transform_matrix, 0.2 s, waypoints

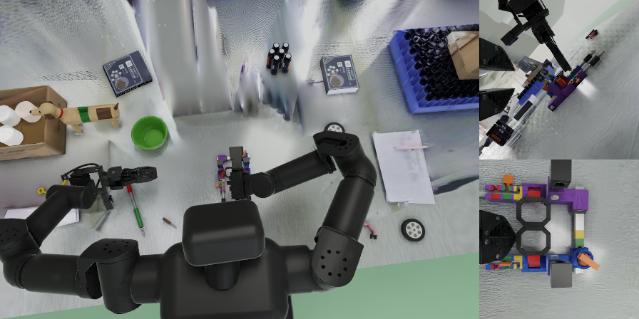R 316 -47 53, 27 2 -96, 3 -100 -1, 0. L 338 273 140, 16 -96 -22, 72 26 -64, 24. Camera 43 -41 1224, 30 -1 -96, -4 -100 -1
right matrix: 0.963 0.034 0.266 0.316 0.031 -0.999 0.016 -0.047 0.266 -0.007 -0.964 0.053; gripper: 0.000
left matrix: -0.677 0.719 0.157 0.338 0.056 0.263 -0.963 0.273 -0.734 -0.643 -0.219 0.140; gripper: 0.024

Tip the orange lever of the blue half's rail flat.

right matrix: 0.965 0.035 0.261 0.318 0.033 -0.999 0.013 -0.062 0.261 -0.004 -0.965 0.047
left matrix: -0.676 0.720 0.158 0.338 0.056 0.264 -0.963 0.273 -0.735 -0.642 -0.219 0.140; gripper: 0.023
